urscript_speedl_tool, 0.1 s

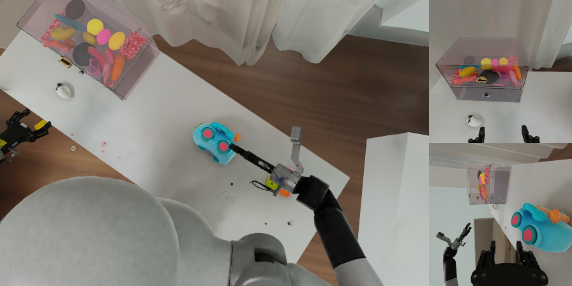R 69 908 79, -78 36 51, 35 93 -12, 40. L -531 867 164, 41 57 71, 86 0 -50, 69. Camera 1123, 0 99 11, 100 0 0

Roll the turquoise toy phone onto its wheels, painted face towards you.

speedl(in_tool([0.052, -0.011, 0.010, -0.08, -0.20, -0.21]), a=5) # right
rq_move(106) # right
speedl(in_tool([0.000, 0.000, 0.000, 0.00, 0.00, 0.00]), a=5) # left
rq_move(0) # left
